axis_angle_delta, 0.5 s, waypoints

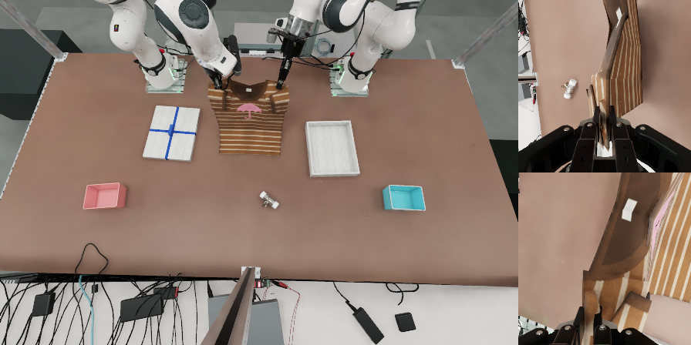R 260 -137 321, -28 -1 -96, 94 20 -27, 13. L 274 99 319, 51 -26 -82, -83 11 -55, 13. Camera 872 33 1034, -31 -1 -95, -2 100 0

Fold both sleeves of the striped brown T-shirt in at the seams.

right position: -0.3 -0.3 0.0; rotation: -0.28 -0.38 -0.88 1.9; gripper: 0.0
left position: -1.0 0.1 0.2; rotation: -0.30 -0.89 0.34 1.9; gripper: 0.0
